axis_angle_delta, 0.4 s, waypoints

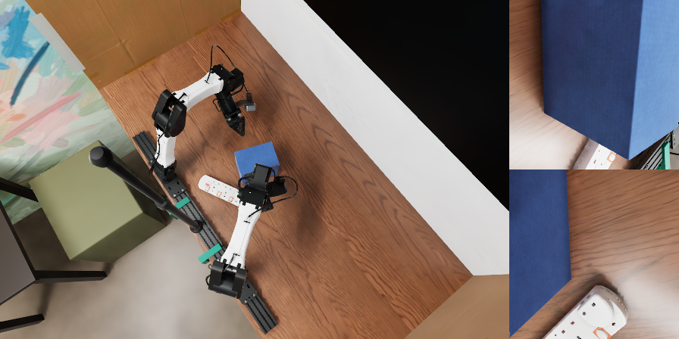R 255 -59 185, 27 17 -95, -31 -92 -26, 94. L 342 199 173, -3 -70 -71, -23 -69 69, 94. Camera 56 -272 1349, 19 24 -95, 81 -59 1

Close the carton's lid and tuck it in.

done
